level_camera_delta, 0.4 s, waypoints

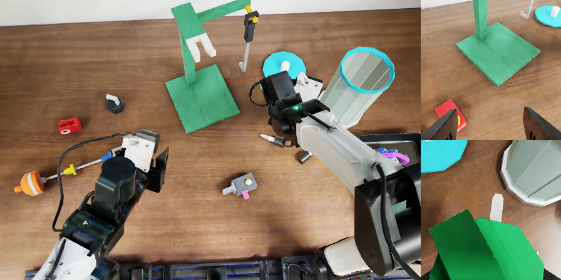R 208 780 368, 35 81 47, 89 -13 -44, 34. L -131 727 262, 28 50 82, 95 -3 -31, 53. Camera 890, -1 93 36, 100 1 0

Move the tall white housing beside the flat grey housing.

R465465490483457501466 L501500501499500500501
